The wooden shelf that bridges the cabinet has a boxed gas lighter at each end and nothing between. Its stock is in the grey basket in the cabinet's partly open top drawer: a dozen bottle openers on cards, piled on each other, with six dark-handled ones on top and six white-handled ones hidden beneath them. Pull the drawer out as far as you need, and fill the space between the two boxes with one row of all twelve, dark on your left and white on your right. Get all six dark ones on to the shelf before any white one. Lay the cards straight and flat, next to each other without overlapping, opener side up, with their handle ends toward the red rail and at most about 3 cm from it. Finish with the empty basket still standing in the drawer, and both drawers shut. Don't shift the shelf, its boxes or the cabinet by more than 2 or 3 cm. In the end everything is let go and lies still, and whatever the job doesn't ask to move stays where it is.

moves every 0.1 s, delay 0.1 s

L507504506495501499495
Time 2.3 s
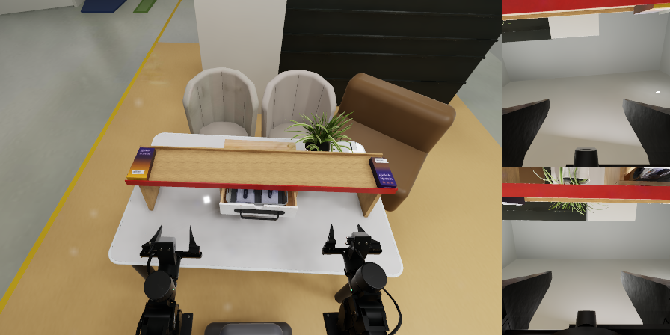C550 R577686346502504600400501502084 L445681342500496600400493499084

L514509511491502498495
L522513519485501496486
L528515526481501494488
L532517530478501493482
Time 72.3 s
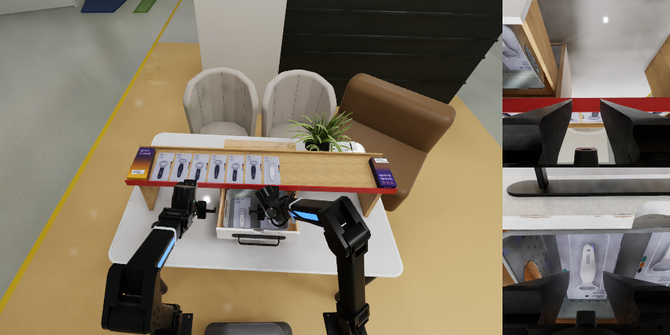C550 R524735381504590544400501507041 L452706374502578563400499503031

R499507501501501500460
R500504500500500500460
R502504497499500499474
R501504497499500499483
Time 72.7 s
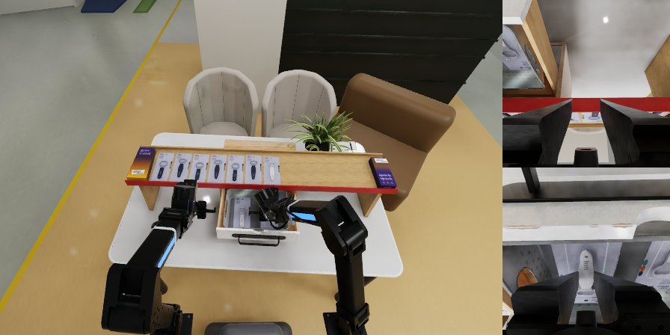C550 R523736382503589546400500508017 L452706374502578563400499503031

R501504497499500499483
R502504497499500499483
R502495497493500500490
R501487497488500500490
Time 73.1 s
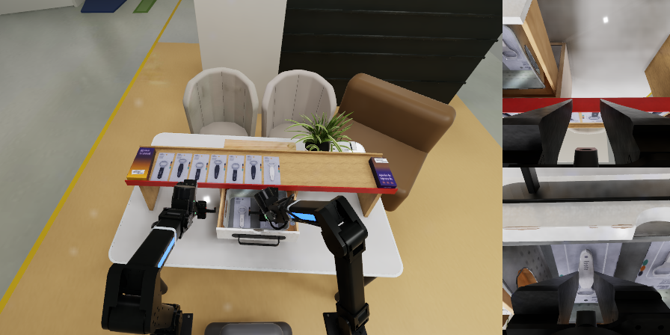C550 R523736382504589546400500508017 L452706374502578563400499503031

R501476496484499501490
R500467495483499502490
R503461482489498501490
R506459468496497500490
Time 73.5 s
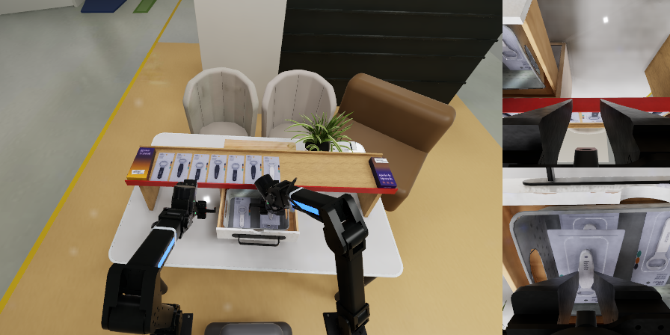C550 R524727381503596529400501507017 L452706374502578563400499503031

R507458470504497500490
R507458481510498500490
R508468494512499499490
R507476501511500499490
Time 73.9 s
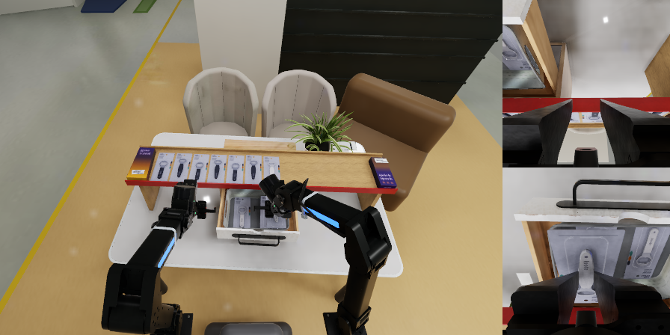C550 R527712371502594533400501503018 L452706374502578563400499503031

R510477513511500500490
R514473522512500500490
R518480542509500500490
R521488557505500500490
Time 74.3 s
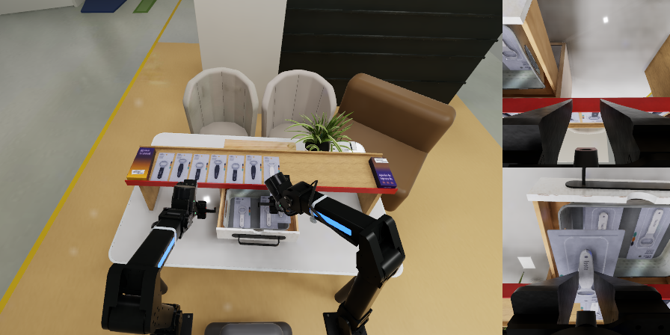C550 R531706376503590544400501504018 L452706374502578563400499503031

R521494567
R520496567
R518496565500497501490
R519497563499497501490
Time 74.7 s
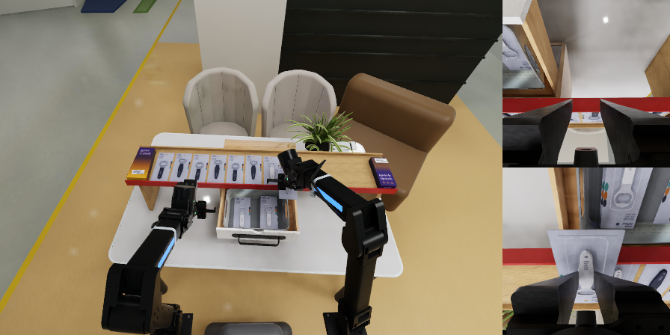C550 R540705401504589546400501506018 L452706374502578563400499503031

R515505549
R511513536
R503518519499498500490
R500519509
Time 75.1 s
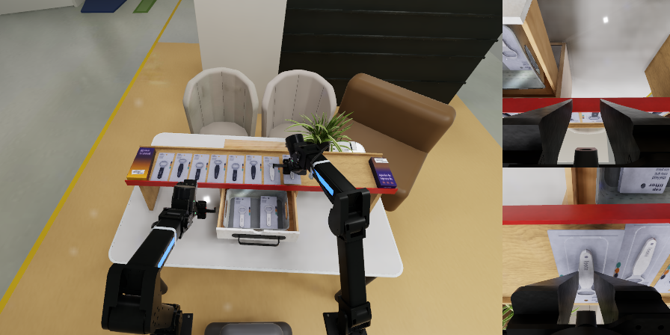C550 R546710418504590544400502505018 L452706374502578563400499503031

R498508505
R498500506
R498496505
R499496504
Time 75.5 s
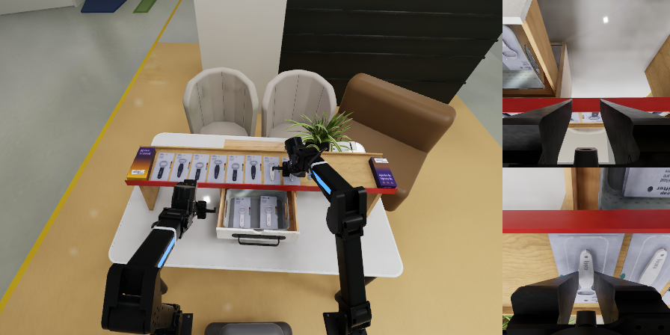C550 R546714419504590543400502505018 L452706374502578563400499503031

R499496504
R499496504
R498496503
R499497502
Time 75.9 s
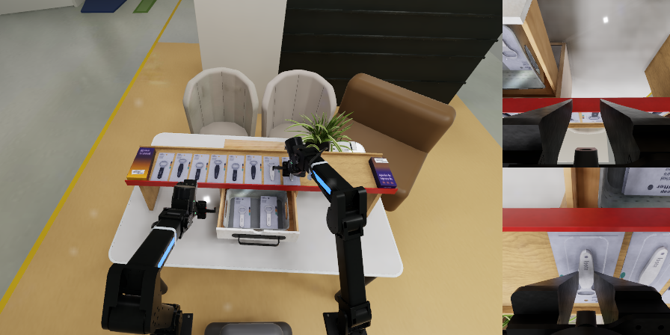C550 R546714420503590544400501504018 L452706374502578563400499503031

R499497501
R499498501
hold
hold
hold
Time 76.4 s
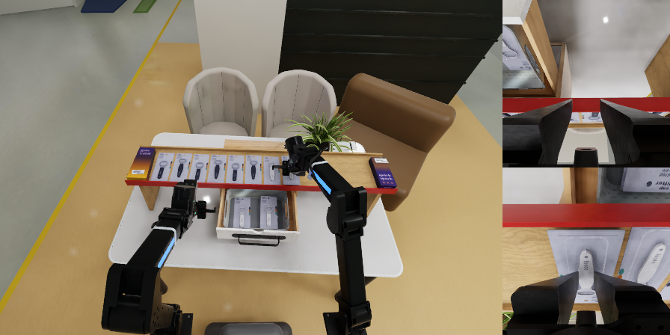C550 R546714420503589545400501504018 L452706374502578563400499503031

hold
R499504499
R499508499
R499508499499499500515
R499505499499499500515
R500503499500500500512
